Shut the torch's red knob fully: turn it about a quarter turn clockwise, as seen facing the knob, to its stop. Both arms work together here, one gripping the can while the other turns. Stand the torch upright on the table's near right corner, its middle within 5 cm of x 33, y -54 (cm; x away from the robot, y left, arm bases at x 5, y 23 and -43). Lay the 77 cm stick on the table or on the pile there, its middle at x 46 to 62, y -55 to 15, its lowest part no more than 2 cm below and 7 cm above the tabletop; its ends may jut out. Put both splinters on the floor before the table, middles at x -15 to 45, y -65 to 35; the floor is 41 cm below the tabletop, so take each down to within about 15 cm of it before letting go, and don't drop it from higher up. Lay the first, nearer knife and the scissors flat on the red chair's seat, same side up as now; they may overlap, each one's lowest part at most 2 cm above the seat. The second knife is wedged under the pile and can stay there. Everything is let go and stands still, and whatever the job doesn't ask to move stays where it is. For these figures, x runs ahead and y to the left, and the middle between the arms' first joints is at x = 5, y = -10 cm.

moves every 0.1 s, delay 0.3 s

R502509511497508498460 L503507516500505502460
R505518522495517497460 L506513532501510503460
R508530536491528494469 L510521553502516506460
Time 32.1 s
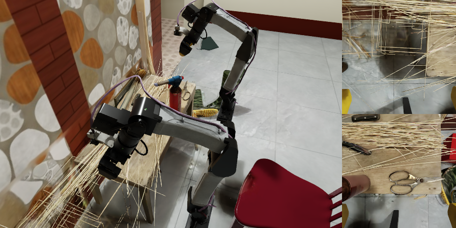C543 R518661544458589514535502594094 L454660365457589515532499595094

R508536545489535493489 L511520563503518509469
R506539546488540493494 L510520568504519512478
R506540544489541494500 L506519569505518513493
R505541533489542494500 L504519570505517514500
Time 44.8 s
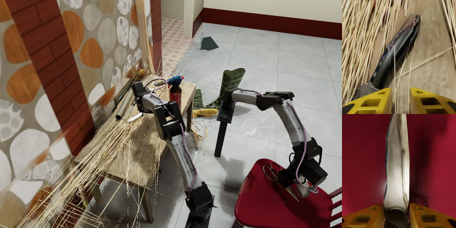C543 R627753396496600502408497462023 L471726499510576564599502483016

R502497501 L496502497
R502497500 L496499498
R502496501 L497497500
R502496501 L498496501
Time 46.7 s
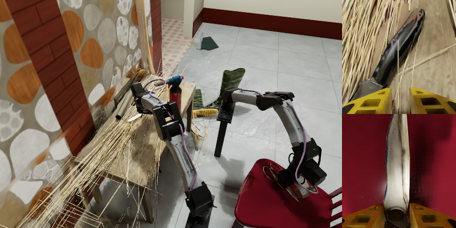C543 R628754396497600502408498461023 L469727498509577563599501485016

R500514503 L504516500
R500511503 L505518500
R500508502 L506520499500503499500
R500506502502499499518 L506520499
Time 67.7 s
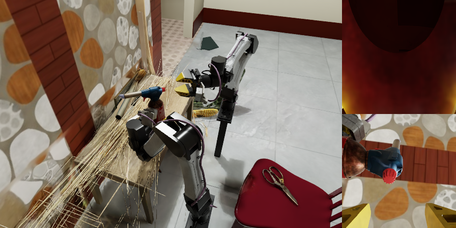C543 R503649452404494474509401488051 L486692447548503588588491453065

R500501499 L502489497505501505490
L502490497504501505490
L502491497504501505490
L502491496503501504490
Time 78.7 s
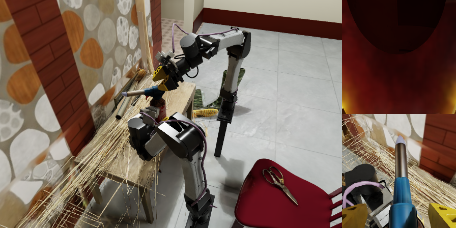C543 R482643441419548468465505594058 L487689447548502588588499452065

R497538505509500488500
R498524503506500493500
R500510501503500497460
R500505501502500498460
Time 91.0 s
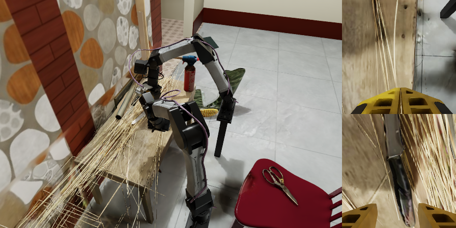C543 R471720512486597481425502566038 L489715451516587547596497472000

R507515515507502495500 L496488499503499502500
R507515515507502495500 L497488500503500502500
R506514515507502495500 L497490500503500502500
R506514515507502495500 L499493500
R506513515507502495500 L499496500
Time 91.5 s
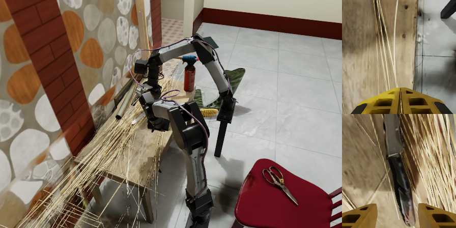C543 R471720513487597481425503567038 L488713451515587548596498473000

R506513515507502495500 L499497500
R506514515507502495500 L499497500
R506513515507502495500 L499497500
R506513515507502495500 L499497500
R506513515507502495500 L499497500
R506513515507502495500 L499497500
R506513515507502495500 L500497500
R505513514507502496500
R504511511506501496500
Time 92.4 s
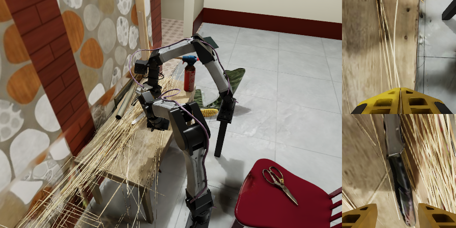C543 R471720513487597482426502567038 L488712451515586549596499473000

R503508506504501497500
R502505504503500498500
R502503503
R502503502
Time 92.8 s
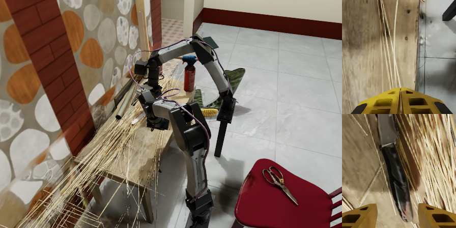C543 R472722516489598486426501568038 L488712451514586549596500473000

R502503502
R501503502
R501503502
R501503502
R501503501
R501502502
R501502501
hold
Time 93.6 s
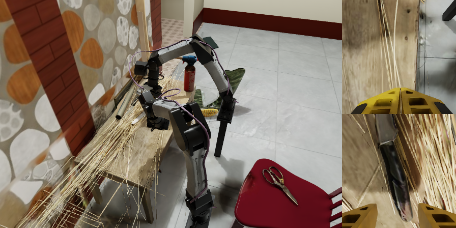C543 R472723516490599487427501568038 L488712451514586549596500473000

hold
R500510500501493500500 L515502489498500500500
R499519499501486500500 L530504478496501501500
R499527498501482500500 L549505464493501502500
R499530497500480500500 L561503460492501503500
R499524497500485500500 L563511457491500503500
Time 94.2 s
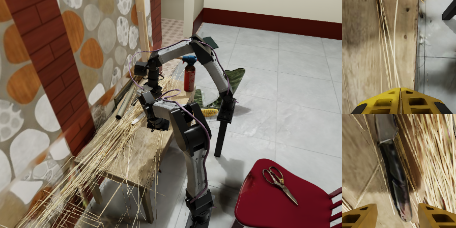C543 R472724516491599487424501564038 L490713447514587548596499472000

R498516497499490501500 L560521456490498503500
R499511497499494501500 L546543462490496502500
R500510497499497500500 L536559470492495502500
R501509497 L518572485496494502500
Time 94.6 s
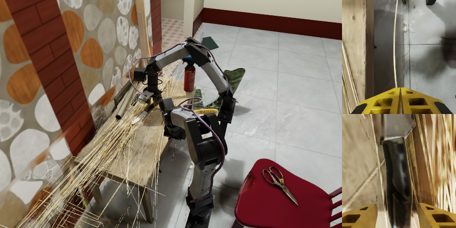C543 R472733516494599487415502552038 L512715432514591540594500466000

R501508497 L507577499500494502500
R502507497499499499462 L499580511503495502500
R503505497499499499462 L497580516505496502500
R510504494497499496478 L497577521508497502500
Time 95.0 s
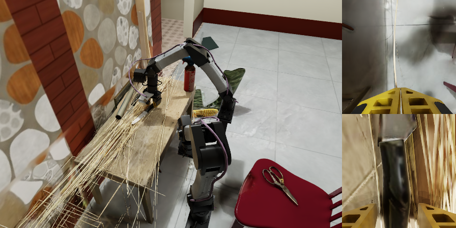C543 R471734516494599487414501551038 L522737420513595529594497466000

R509503494498500496478 L497577523509498502500
R507495498498500499478 L498577522510498502500
R504487501498500501490 L498577521510499502500
R507477509498499502490 L498576524511499502500
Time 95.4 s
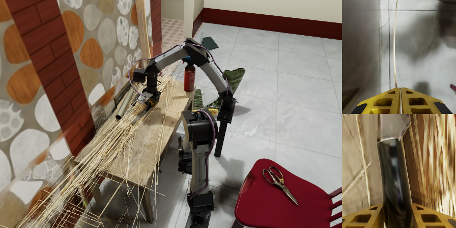C543 R470734518491599488414498551023 L522765418512596526595496469000

R509466515498499503490 L498576525511499502500
R528454509 L499577520509499502500
R546444498499500501490 L500579512506499502500
R559443481498499500490 L501569505504499501500
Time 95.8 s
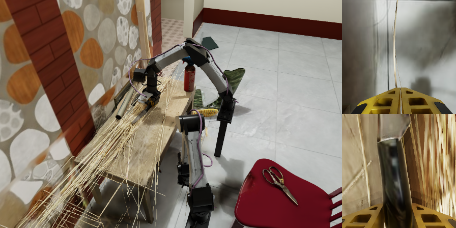C543 R470733519491599487413498550023 L522792420512595529595498469000

R562447472498498499490 L501559500
R554460471498498498490 L502535498
R547469473498499497490 L502520494
R529481482 L502510491498498500524
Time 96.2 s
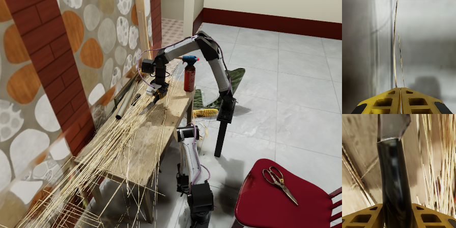C543 R486718519491599488414498551023 L521815425511593535595501468000

R517488489 L503509490498498500524
R507492494 L503509488497498500517
R505493495 L503509488497499500500
R504493495 L502497482496499500500
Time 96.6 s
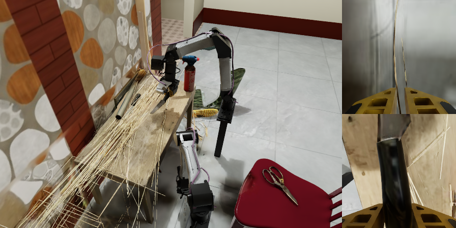C543 R497712513494599487413501549023 L521817427511592537595502468023

R504493495 L500484478496499500500
R504493495 L497464473496499500500
R503493495 L494447482
R503493495 L491439489
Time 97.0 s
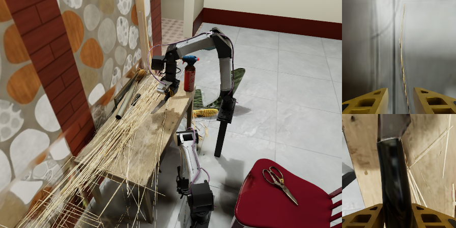C543 R497712513494599487413502549023 L522816423511593535595501469024

R503493495 L491440489
R502493495 L494452487
R502493495 L497464485
R502492495 L501483487498502498500
